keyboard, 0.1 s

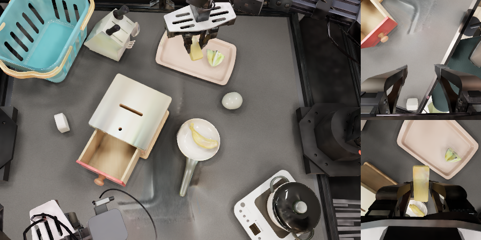R 94 617 383, 0 100 -3, 95 1 30, 24. L -120 591 -43, 17 98 8, 43 0 -90, 42. Camera 781, 9 95 30, 100 -10 0

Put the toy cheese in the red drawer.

R> a8 r11 s16 e2 x10
